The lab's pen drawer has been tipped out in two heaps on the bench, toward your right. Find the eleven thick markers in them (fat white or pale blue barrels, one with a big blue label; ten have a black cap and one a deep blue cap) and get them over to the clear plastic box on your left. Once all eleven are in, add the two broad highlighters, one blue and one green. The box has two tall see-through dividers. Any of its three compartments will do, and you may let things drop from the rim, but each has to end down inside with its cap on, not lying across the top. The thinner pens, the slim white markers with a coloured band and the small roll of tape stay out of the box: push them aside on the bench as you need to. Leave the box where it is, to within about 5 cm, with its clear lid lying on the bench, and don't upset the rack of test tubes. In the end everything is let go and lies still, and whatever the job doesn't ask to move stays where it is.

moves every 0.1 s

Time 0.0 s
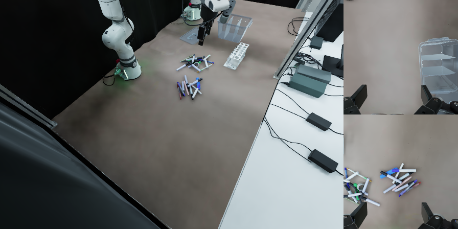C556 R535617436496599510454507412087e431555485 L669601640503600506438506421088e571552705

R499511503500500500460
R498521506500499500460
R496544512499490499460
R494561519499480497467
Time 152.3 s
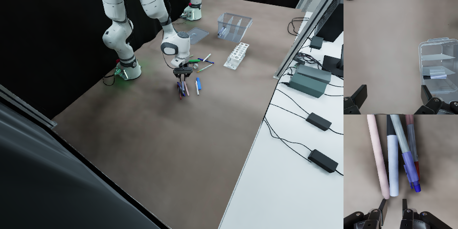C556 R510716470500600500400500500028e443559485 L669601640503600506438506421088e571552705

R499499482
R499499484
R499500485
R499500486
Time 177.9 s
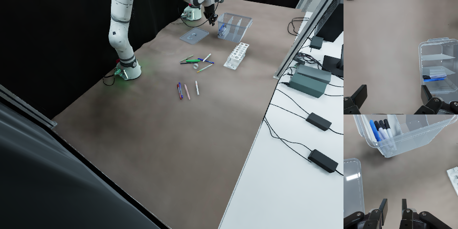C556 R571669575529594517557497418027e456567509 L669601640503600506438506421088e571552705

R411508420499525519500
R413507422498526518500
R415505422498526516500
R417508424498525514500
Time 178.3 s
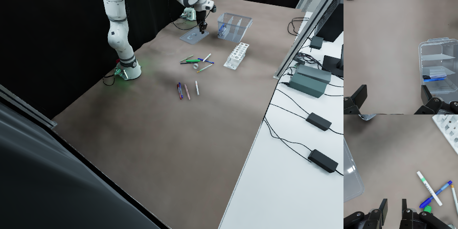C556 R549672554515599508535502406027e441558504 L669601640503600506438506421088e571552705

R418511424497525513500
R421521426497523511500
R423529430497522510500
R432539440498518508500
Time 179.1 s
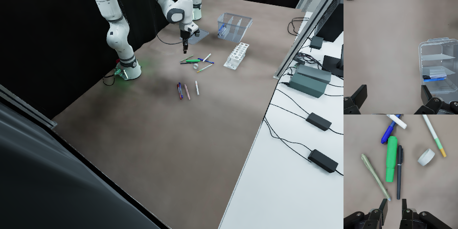C556 R516691522498600498507498400027e426552501 L669601640503600506438506421088e571552705

R492505493503503498500
R497500496503503498500
R498498497502503498500
R498498497502503498500
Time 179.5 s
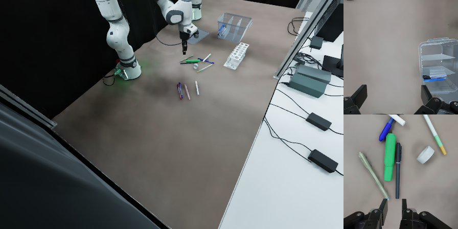C556 R515692522499600498506498400027e426552501 L669601640503600506438506421088e571552705

R497498497502503498500
R497498497502502499500
R496498497
R497497498
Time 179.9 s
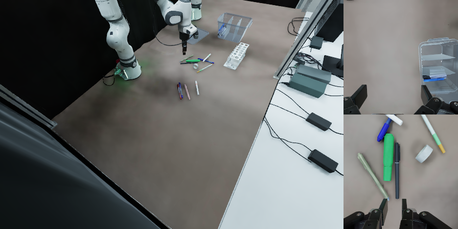C556 R515692521499600499503499400027e425552501 L669601640503600506438506421088e571552705

R498498499
R499498500
hold
hold
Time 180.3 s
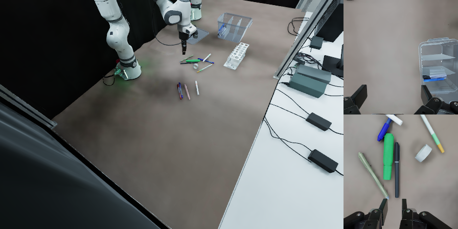C556 R514691521500600500504500400027e424552501 L669601640503600506438506421088e571552705

hold
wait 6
R501520501
R502538501500501500500
R503556501
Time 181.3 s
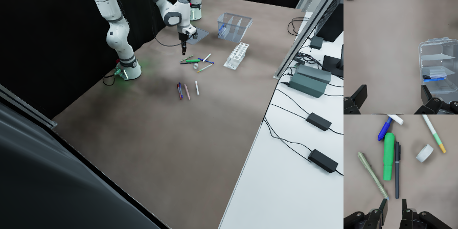C556 R514694521501600500504500400027e426553501 L669601640503600506438506421088e571552705

R504568501
R504564500
R504556501
R504541501
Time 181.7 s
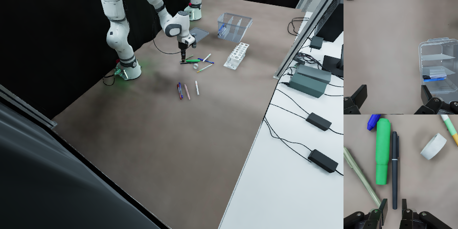C556 R513711520500600501504501400027e439557500 L669601640503600506438506421088e571552705

R504529502
R506517503
R506510503
R506507504
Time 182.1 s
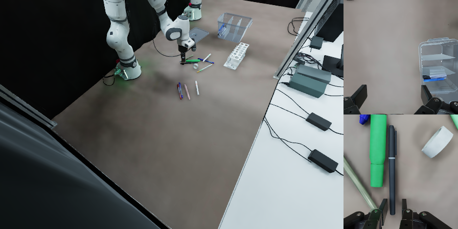C556 R512715520499600501504501400027e444559499 L669601640503600506438506421088e571552705

R506506504
R506506504
R506506504
R505506504
R503506503
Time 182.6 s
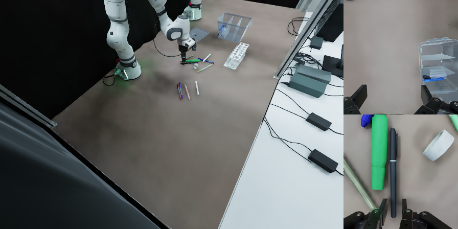C556 R514715521500600500504500400027e445559499 L669601640503600506438506421088e571552705

R502505502
R501503500
hold
hold
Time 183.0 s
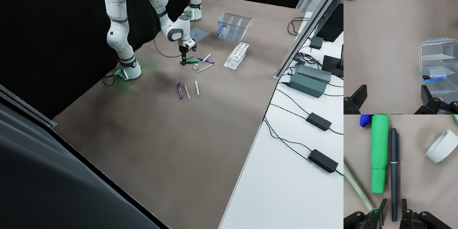C556 R514717521500600500504500400027e447560499 L669601640503600506438506421088e571552705

R499497500
R499497500
R499498500
R499497500
R499497500
R499498500
R499498500
R499497500500500500473
R499497500500500500473
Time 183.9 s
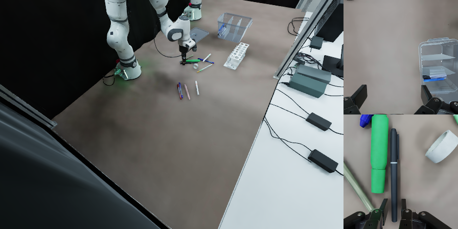C556 R514717521500600500504500400017e447560499 L669601640503600506438506421088e571552705

R499497500500500500475
R499497500500500500491
R499488500500500500491
R499480500500500500491
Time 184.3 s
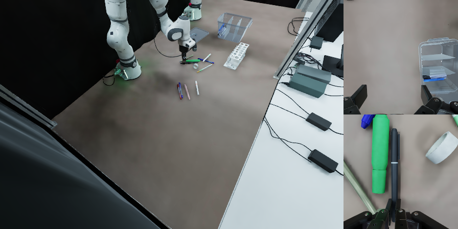C556 R515716521500600500504500400009e446560499 L669601640503600506438506421088e571552705

R498466499
R496454497
R495454496
R494458496
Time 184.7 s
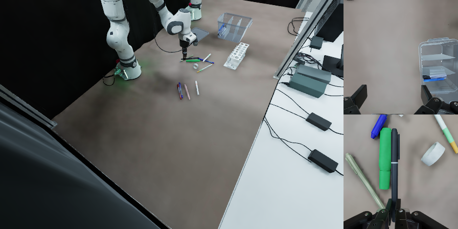C556 R516705522501600498503498400009e437556500 L669601640503600506438506421088e571552705

R493474496
R491488497
R491499497502499502491
R491503498503499503491
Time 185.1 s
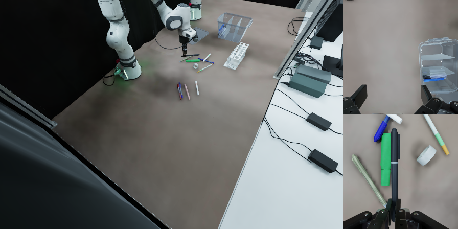C556 R516699521502600497503497400009e431554501 L669601640503600506438506421088e571552705

R493503499503500503491
R494502499503500502491
R496502499
R497501499
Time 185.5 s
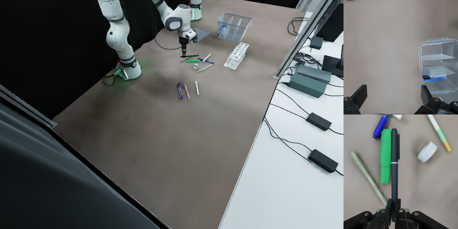C556 R514700521500600500503500400009e431554501 L669601640503600506438506421088e571552705

hold
hold
hold
hold
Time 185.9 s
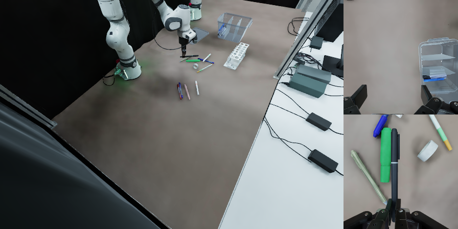C556 R514700521500600500503500400009e431554500 L669601640503600506438506421088e571552705

R494498491
R488496481
R479495465
R473494453
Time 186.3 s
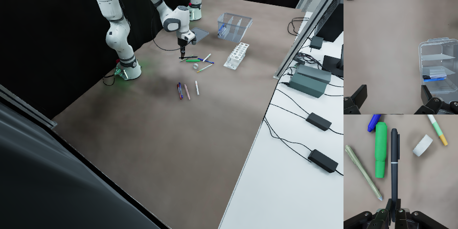C556 R510700516498600501504501400009e428553500 L669601640503600506438506421088e571552705

R468494445
R466495443
R468501447
R471507452
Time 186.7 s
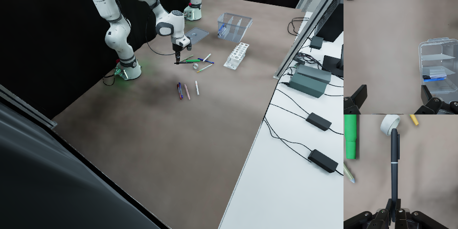C556 R500700499498600500504500400009e420551499 L669601640503600506438506421088e571552705

R479515466
R487522478
R495530490
R501539496
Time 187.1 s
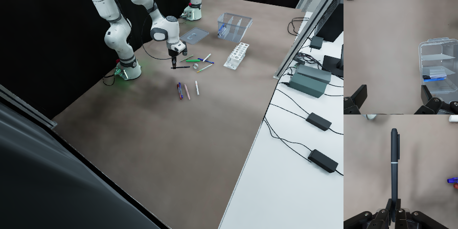C556 R495705492500600500503500400009e419551498 L669601640503600506438506421088e571552705

R504539499
R505537499
R506531499
R508524499
